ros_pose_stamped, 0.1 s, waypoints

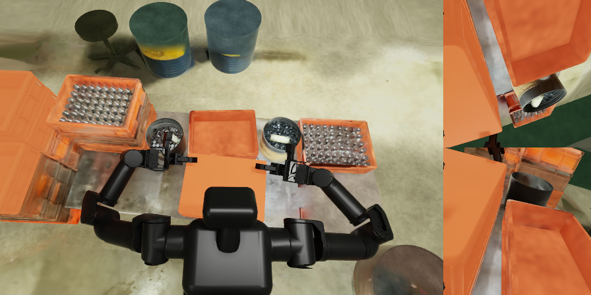R 359 -156 245, 30 80 -52, 21 -59 -78, 107. L 385 165 245, 18 -84 -52, -31 -55 78, 107. Camera -12 18 1315, 40 1 -92, 3 -100 0
right_pose: {position: {x: 0.3587, y: -0.1564, z: 0.2452}, orientation: {x: -0.872, y: -0.025, z: -0.187, w: 0.453}}
right_gripper: {position: 0.1066}
left_pose: {position: {x: 0.3847, y: 0.1653, z: 0.2448}, orientation: {x: 0.866, y: -0.095, z: 0.153, w: 0.467}}
left_gripper: {position: 0.1066}

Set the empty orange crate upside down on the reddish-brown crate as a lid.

right_pose: {position: {x: 0.3601, y: -0.1494, z: 0.2415}, orientation: {x: -0.868, y: -0.018, z: -0.170, w: 0.466}}
left_pose: {position: {x: 0.3844, y: 0.1566, z: 0.2400}, orientation: {x: 0.862, y: -0.093, z: 0.132, w: 0.480}}
